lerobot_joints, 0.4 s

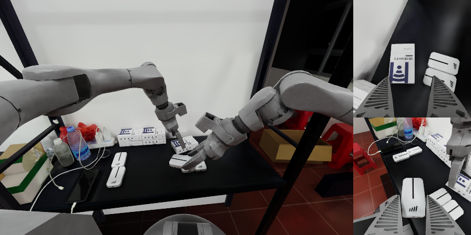R joints -26 -63 -53 -135 77 -67 10, 177 3 151, 20 59 -78, 95 -33 0, 61. L joints -4 29 91 -77 -57 64 -31, 384 50 92, 21 -27 -94, -87 -49 -6, 104. Base. Camera -241 27 557, 89 4 -46, 5 -100 -1
{"right_j1.pos": -26.0, "right_j2.pos": -62.6, "right_j3.pos": -53.5, "right_j4.pos": -134.9, "right_j5.pos": 77.5, "right_j6.pos": -66.7, "right_j7.pos": 9.6, "right_grip.pos": 51, "left_j1.pos": -4.4, "left_j2.pos": 29.1, "left_j3.pos": 91.3, "left_j4.pos": -76.6, "left_j5.pos": -57.1, "left_j6.pos": 63.7, "left_j7.pos": -31.0, "left_grip.pos": 86, "forward.pos": 0.0, "left.pos": 0.0, "turn_left.pos": 0.0}

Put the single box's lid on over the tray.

{"right_j1.pos": -26.0, "right_j2.pos": -62.6, "right_j3.pos": -53.5, "right_j4.pos": -134.9, "right_j5.pos": 77.5, "right_j6.pos": -66.7, "right_j7.pos": 9.6, "right_grip.pos": 46, "left_j1.pos": -4.4, "left_j2.pos": 29.1, "left_j3.pos": 91.3, "left_j4.pos": -76.6, "left_j5.pos": -57.1, "left_j6.pos": 63.7, "left_j7.pos": -31.0, "left_grip.pos": 87, "forward.pos": 19.2, "left.pos": -6.2, "turn_left.pos": -0.4}
